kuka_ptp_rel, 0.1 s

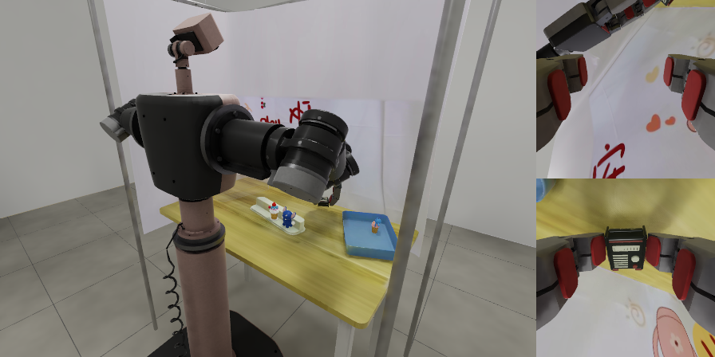R joints -39 106 -139 63 21 -85 22, 588 -126 58, 35 21 -91, -50 87 1, 49. L joints -120 -103 77 -72 -70 77 -139, 563 41 216, 36 -93 -1, 74 29 -61, 106. Camera -414 -637 572, 72 61 -34, 64 -76 0

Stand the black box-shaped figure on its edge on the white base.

R: PTP_REL {A1 -0.11, A2 0.04, A3 0.13, A4 0.16, A5 0.21, A6 0.35, A7 -1.69}
R: GRIP(48.5)
L: GRIP(106.0)
